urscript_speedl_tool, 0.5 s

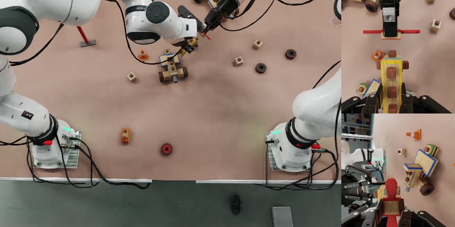R 138 919 682, -69 43 -59, 32 90 28, 31. L 61 931 614, 30 92 25, 65 0 -76, 31. Camera 1123, 0 95 31, 100 0 0

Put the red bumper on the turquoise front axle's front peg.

speedl(in_tool([-0.002, -0.005, 0.017, 0.00, 0.00, 0.00]), a=5) # right
rq_move(255) # right
speedl(in_tool([0.000, 0.000, 0.000, 0.00, 0.00, 0.00]), a=5) # left
rq_move(255) # left
